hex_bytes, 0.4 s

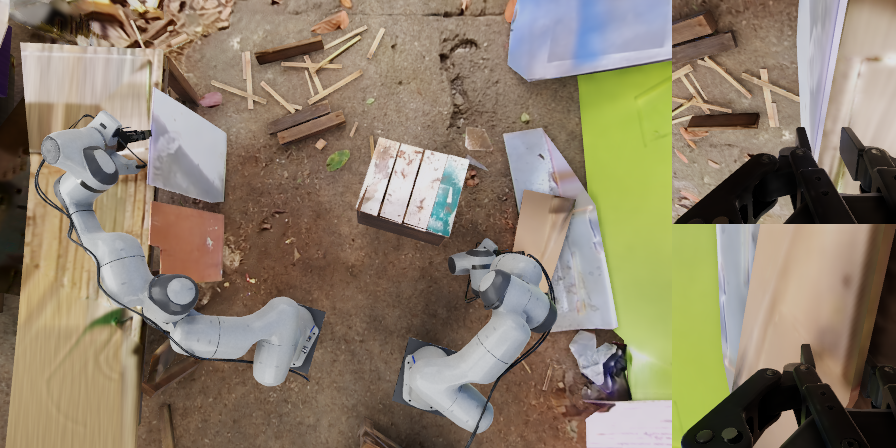R 659 1763 37, 90 42 13, -41 91 -9, 33. L -694 1263 415, 20 89 40, -98 21 2, 28. Camera 1794, -6 99 9, 100 6 0

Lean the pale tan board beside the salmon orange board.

7FE7CC7F681E8047FBA84800800800800800800AF7
